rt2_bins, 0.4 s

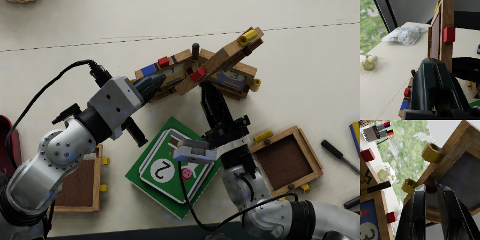R 344 -44 219, 93 33 17, -7 -28 96, 11. L 332 31 303, 60 -77 -20, -80 -56 -22, 0. Camera 85 14 946, 28 -2 -96, -6 -100 0

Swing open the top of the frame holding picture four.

0 129 131 128 126 126 130 255 128 128 128 128 128 128 255
